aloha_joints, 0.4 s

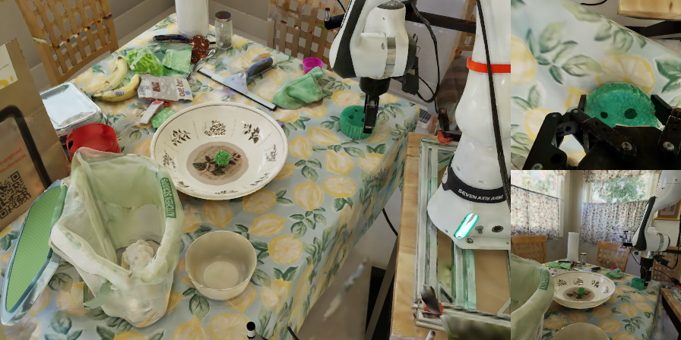R joints -32 19 -14 -156 33 173 -80, 215 -306 22, -3 -1 -100, -3 100 -1, 87. Camera 278 833 977, 14 -68 -72, -98 -22 1
[-0.560, 0.328, -0.245, -2.715, 0.576, 3.011, -1.403, 1.00]

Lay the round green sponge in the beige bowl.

[-0.529, 0.335, -0.261, -2.705, 0.570, 2.998, -1.371, 1.00]
